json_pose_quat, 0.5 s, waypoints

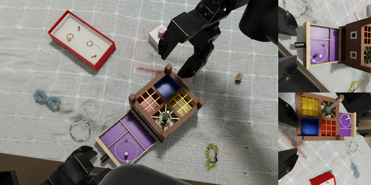R 442 -9 118, -38 33 -87, 67 75 0, 52. L 171 146 29, 45 -40 -80, -67 -74 0, 47. Camera 154 39 867, 26 4 -97, 14 -99 0
{"right": {"position": [0.442, -0.009, 0.118], "rotation": [0.243, -0.344, -0.902, -0.091], "gripper": 0.052}, "left": {"position": [0.171, 0.146, 0.029], "rotation": [0.114, 0.886, -0.340, 0.296], "gripper": 0.047}}

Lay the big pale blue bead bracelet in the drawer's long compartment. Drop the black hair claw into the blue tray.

{"right": {"position": [0.444, -0.011, 0.134], "rotation": [0.245, -0.341, -0.903, -0.093]}, "left": {"position": [0.170, 0.149, 0.047], "rotation": [0.114, 0.884, -0.338, 0.301], "gripper": 0.048}}
